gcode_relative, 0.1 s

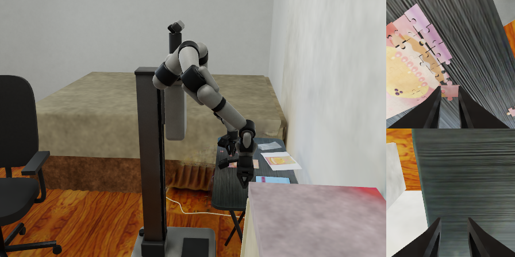R 344 -366 81, 1 0 -100, 5 100 0, 28. L 310 40 37, 0 0 -100, -83 56 0, 18. Base. Camera 209 -1732 822, -5 94 -34, 100 6 0

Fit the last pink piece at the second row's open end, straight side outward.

T1 G91 G1 X0.0 Y0.0 Z0.0 A0.0 B0.0 C0.0 S27.1
T2 G91 G1 X1.3 Y4.5 Z0.0 A0.3 B-0.1 C-1.1 S5.4
